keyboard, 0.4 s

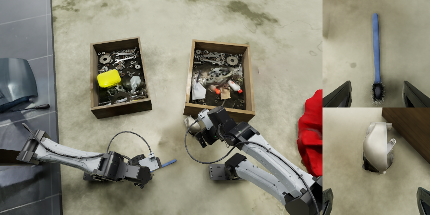R 184 802 289, -28 89 36, 79 0 61, 98. L -69 832 130, 48 86 19, 37 0 -93, 59. Camera 916, -2 89 46, 100 2 0

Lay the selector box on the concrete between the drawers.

L> w1 x1
